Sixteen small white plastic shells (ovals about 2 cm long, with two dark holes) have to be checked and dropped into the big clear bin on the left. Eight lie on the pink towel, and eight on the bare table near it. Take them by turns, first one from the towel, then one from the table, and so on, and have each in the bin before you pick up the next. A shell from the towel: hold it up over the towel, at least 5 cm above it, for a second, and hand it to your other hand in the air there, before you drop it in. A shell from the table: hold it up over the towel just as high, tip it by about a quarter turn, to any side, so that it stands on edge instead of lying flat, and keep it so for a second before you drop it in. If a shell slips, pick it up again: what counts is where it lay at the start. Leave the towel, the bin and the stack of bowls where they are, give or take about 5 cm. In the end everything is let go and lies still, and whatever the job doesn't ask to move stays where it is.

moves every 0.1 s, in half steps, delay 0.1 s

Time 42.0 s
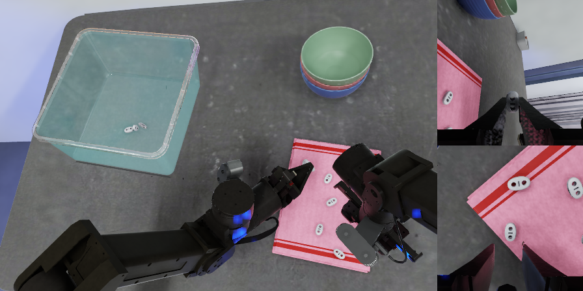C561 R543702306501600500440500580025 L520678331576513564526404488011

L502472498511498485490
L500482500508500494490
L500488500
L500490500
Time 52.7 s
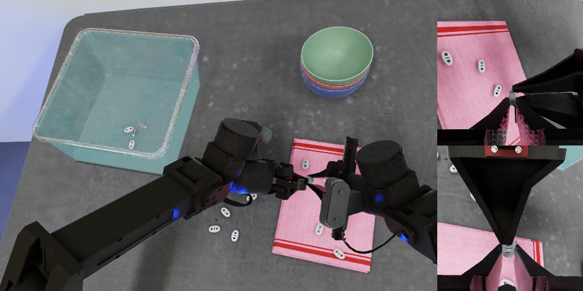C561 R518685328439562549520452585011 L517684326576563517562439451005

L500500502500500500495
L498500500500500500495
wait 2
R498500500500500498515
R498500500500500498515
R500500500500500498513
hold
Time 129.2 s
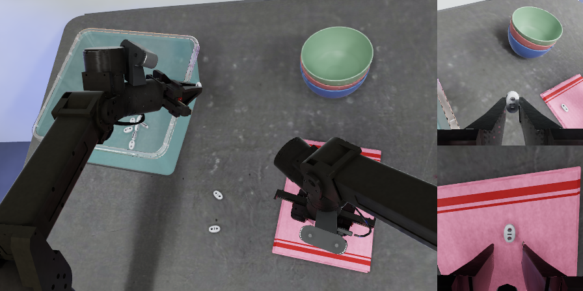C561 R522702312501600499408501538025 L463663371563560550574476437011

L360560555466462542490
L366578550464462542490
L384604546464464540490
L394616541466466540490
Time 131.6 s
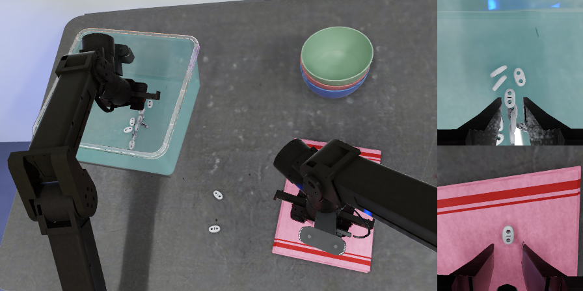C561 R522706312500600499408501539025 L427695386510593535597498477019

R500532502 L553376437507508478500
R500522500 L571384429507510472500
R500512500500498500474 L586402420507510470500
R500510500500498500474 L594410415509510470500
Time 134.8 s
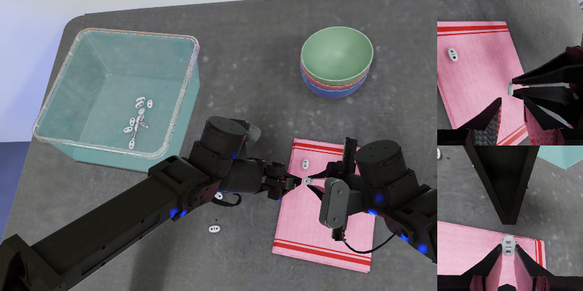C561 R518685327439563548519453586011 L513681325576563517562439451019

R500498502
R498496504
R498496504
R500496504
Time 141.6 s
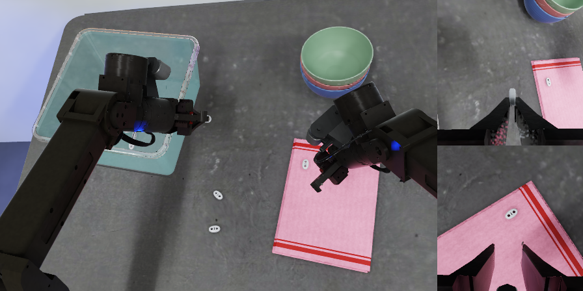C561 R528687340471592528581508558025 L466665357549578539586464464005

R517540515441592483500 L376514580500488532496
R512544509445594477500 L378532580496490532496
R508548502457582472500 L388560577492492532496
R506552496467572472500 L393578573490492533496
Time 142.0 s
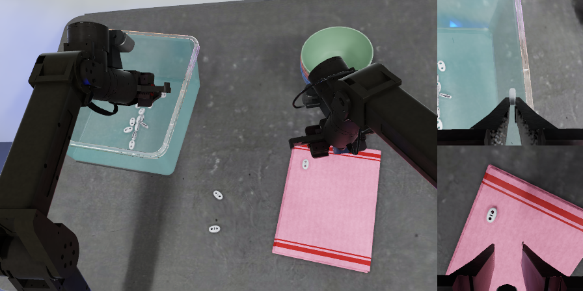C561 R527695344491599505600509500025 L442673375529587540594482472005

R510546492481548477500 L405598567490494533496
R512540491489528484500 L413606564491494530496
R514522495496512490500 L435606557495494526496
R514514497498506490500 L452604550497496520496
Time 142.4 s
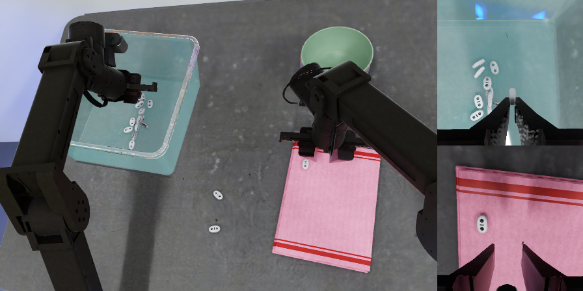C561 R527700343497600500599503484025 L428693386513593535597496477005

R514508497498502492500 L476574537501498512496
R512508497498502492500 L485550525502498508496
R512506497498502492500 L491518514504498504518
R512506497498502492500 L492508508502500504518
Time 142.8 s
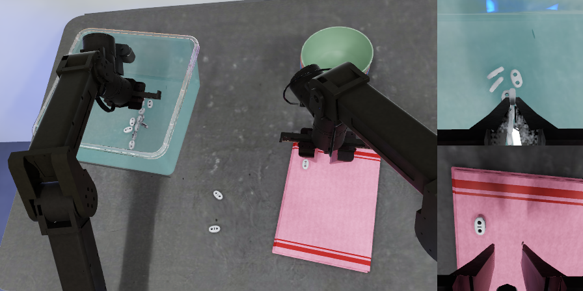C561 R527700343498600500599502483025 L427701390509593536597499477008

R512506497498502494500 L494488496500498502517
R512506497498500494500 L493472488500498502505
R512506495498500494500 L508432464498490500500
R512506495498500494500 L523398445500480498500
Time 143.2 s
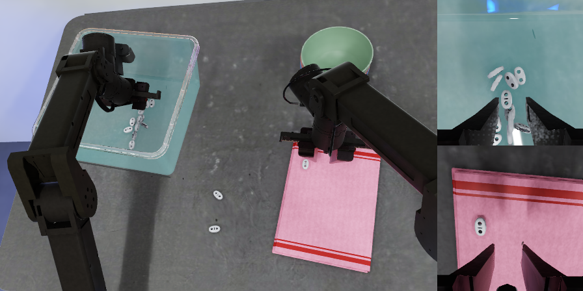C561 R527700343498600500599502483025 L428694386509593535598499480024

R512506495498500492500 L549388428500468494500
R512504497498500494500 L564396421498462492500
R512504497498500494500 L572410417498456490500
R512504495498500494500 L574414414498454492500
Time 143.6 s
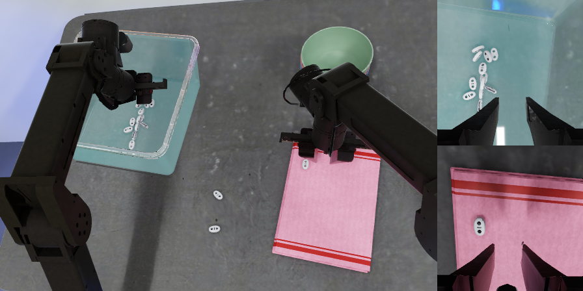C561 R527701343498600500599502483025 L442674372506593537600493501024

R512504495498500494500 L578432410498452492500
R512504497498500494500 L582450404498450492500
R512504497498500494500 L579498402492446494500
R512504495498500494500 L574534404488442499500
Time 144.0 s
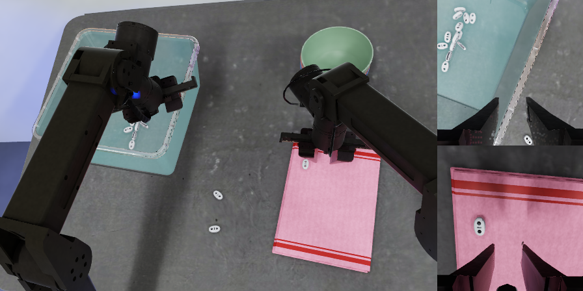C561 R527701343498600500599502483025 L458667356503593536596488524024

R512504495498500494500 L560576413484442503500
R512504497498500494500 L550592420486444507500
R512504497498500494500 L539602432488446507500
R512504495498500494500 L533608440488448507500
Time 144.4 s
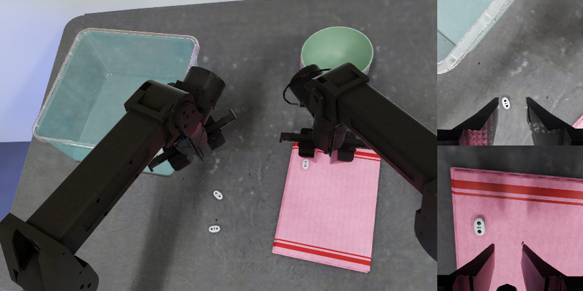C561 R527701343498600500599502483025 L470684339492597523584495553024

R512504497498500494500 L518602457490458506500
R512504497498500494500 L507590472494466504500
R512504495498500494500 L498558490498478504500
R512504497498500494500 L494538500500488504500
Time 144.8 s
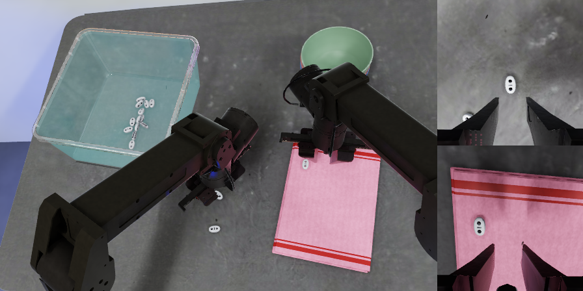C561 R527701343498600500599502483025 L473703331486598513571501570024

R512504497498500494500 L492516502502496504500
R512504497498500494500 L490506502
R512504497498500494500 L490500502
R510504498498500494500 L490498500
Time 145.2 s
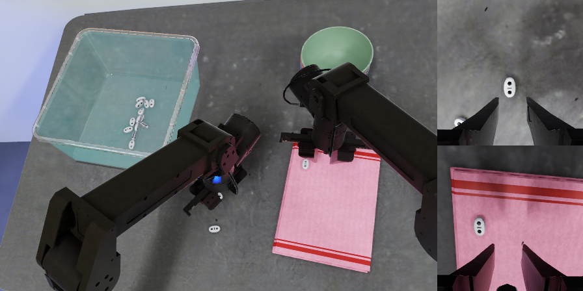C561 R527701343498600500599502483025 L474704332486598514571500571024

R510504498498500494500 L490498500
R508504498 L490498500
R506502498 L490498500
R506502498 L490498500
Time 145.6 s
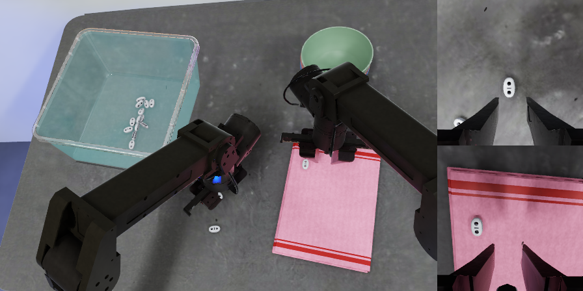C561 R528701343499600499599501483025 L474704332486598514571500571024

R504502500 L490498500
R504502500 L490498500
R504502498 L492500500
R504502498 L494500500
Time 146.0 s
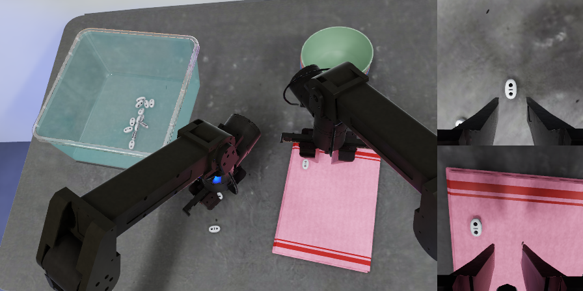C561 R528701343500600499599500483025 L473704332485598514570501571024

R504502498
R504502498
R504502498
R504502498
R504502498
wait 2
L500510502
L500524502
L498532504
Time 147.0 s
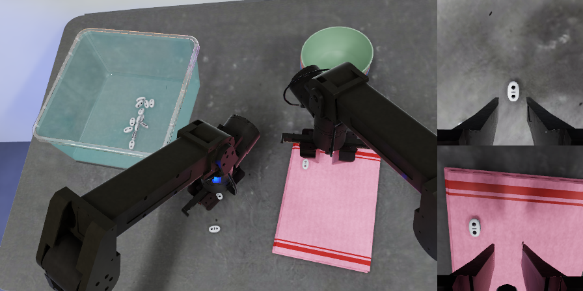C561 R528701343500600499599499483025 L472706332484598514570501571024

L498538506500502498500
L498528508
L502520506
L504510502500502498475
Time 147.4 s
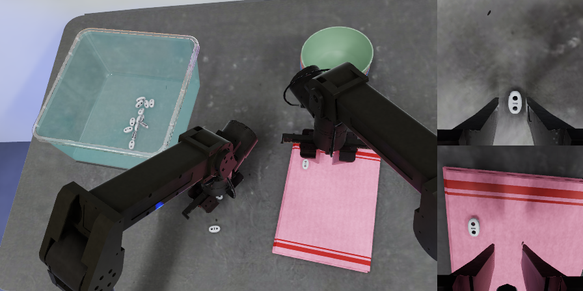C561 R528701343501600499599499483025 L471711333484598514570501571025

L504508500500502500475
L504506500500502500488
L504504500498502500489
L512488497502504496489
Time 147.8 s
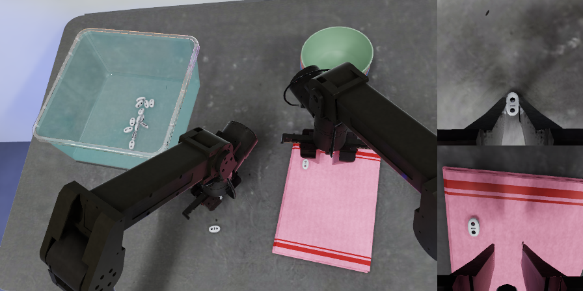C561 R528701343501600499599499483025 L471711333484598515570500571011

L520470495506506492489
L549446488527514469490
L575434484546522448490
L594434488559528433490
L600438495565530429490
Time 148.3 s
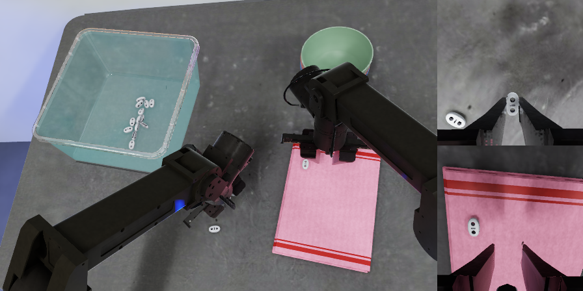C561 R528701343501600499599499483025 L481701328511592537573467560011

L600436495565530431490
L600430493565530431490
L596422491563528433490
L592418490561526435490
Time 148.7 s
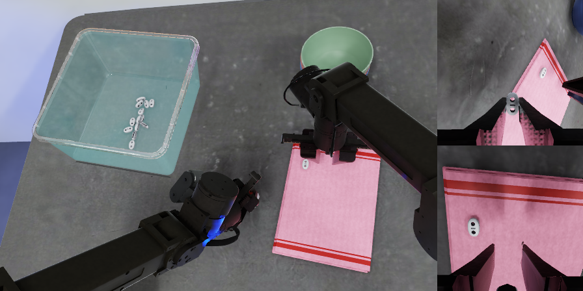C561 R528701343501600499599499483025 L497692325554556562555420524011

L586412490559524437490
L581412486557524441490
L567420485552522450490
L555428483544520456490
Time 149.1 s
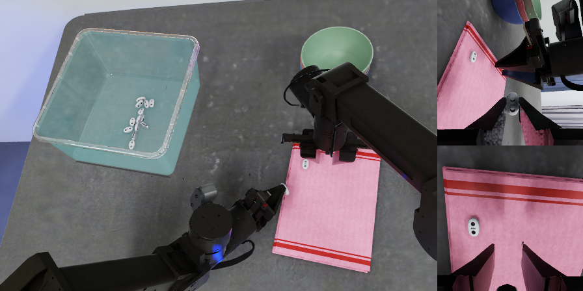C561 R528701343501600499599499483025 L509683323572521566531405496011

L537444486533514468490
L525458485525512477490
L516472489515508487490
L510482490510506494490
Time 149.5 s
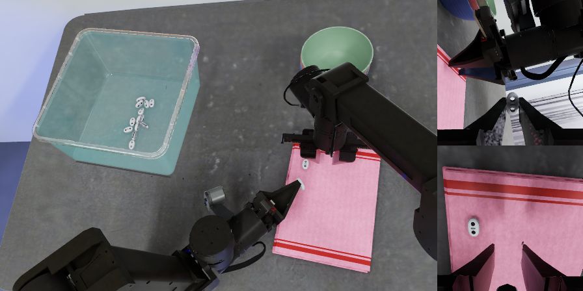C561 R528701343501600499599499483025 L513677322577501564517403482011

L508488492506506498490
L506490492504506498490
L506492494504504500490
L506492494504504500490
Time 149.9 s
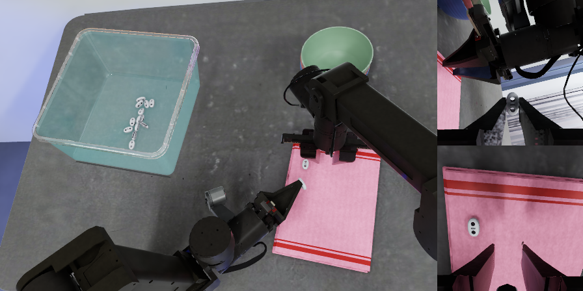C561 R528701343501600499599499483025 L514676322577500564516403481011

L504492494506504498490
L504490492506504498490
L506490492506504498490
L506492494504504500490
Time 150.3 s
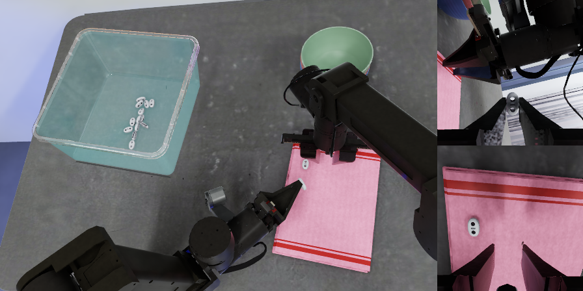C561 R528701343501600499599499483025 L514676322577500564516403481011

L506492494504504500490
L504492494504504500490
L504490494506504498490
L504490494506504498490
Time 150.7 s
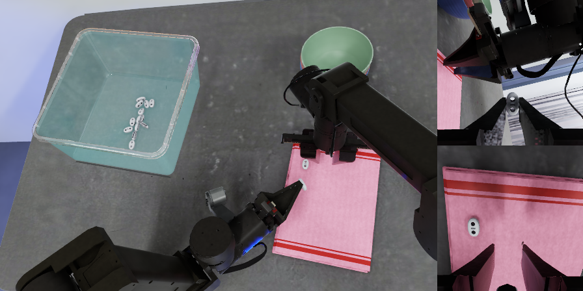C561 R528701343501600499599499483025 L514676322577500564516403481011

L504490494506504498490
L504492494504504498490
L504492494504504498490
L506492494504504498490
L506492494504504498490
L504492494504504498490
L504492494504504498490
L504492494504504498490
L506492494504504498490
L506492494504504498490
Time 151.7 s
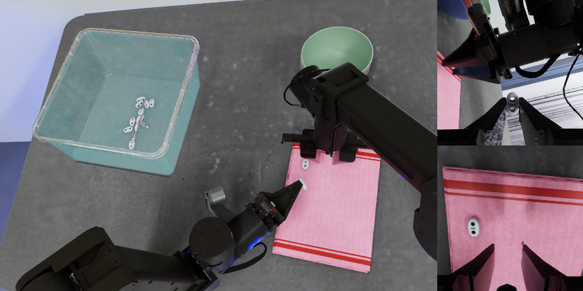C561 R528701343501600499599499483025 L514676322577500564516403481011

L504494496
L504496496
L504496496
L504496496
L504494496
L504494496
L504496496
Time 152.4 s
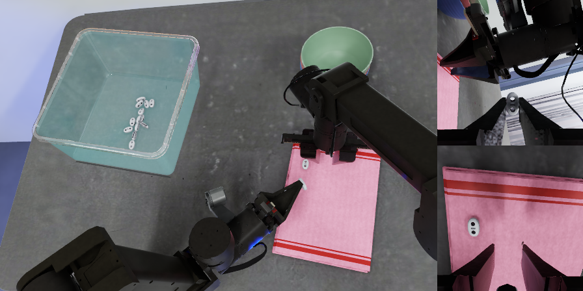C561 R528701343501600499599499483025 L514675321577499564515403480011

L504496496
L504496496
L504496496
L502496496
L502498498
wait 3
R488500503 L490494508500500508490
R478500507 L481492517499500514490
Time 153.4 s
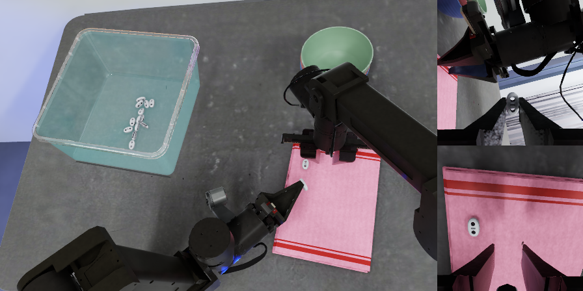C561 R528701343501600499599499483025 L514675321578499563516404479011

R459506512 L456486538497498530490
R448510510 L436488553494496544490
R458512506 L417488566493494556490
R474510503 L407494568489494565490
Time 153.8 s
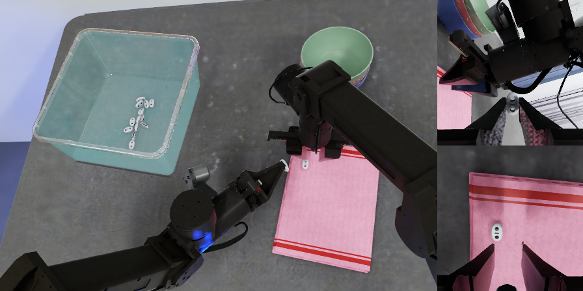C561 R519702346500600499599500484025 L500668334572520566542411481011

R490506502 L395494573487496567490
R496504502 L389488575487498567490
L379490576489500565490
L378490578489502563490
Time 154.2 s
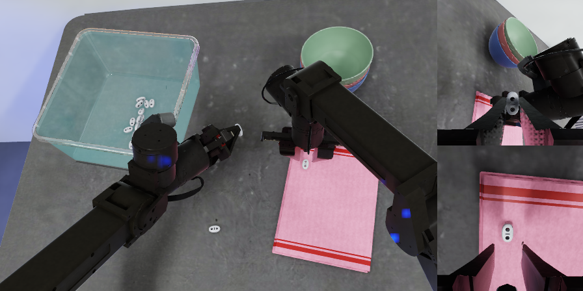C561 R519702346501600499599499484025 L482663349558545568570430487011

L374506580487504561490
L374512580487504561490
L376532582485506557490
L378546586485508555490
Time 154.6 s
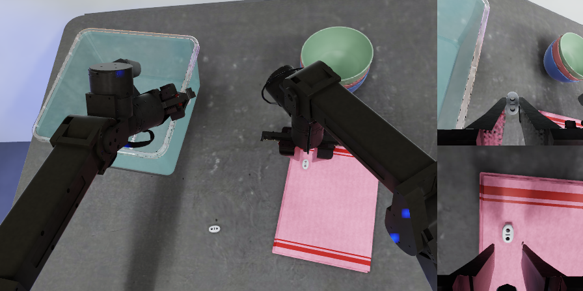C561 R519703346501600499599499483025 L459663367538567563590458490011

L384568588484512551490
L390580585484514549490
L404596579482516543490
L411608574482516539490
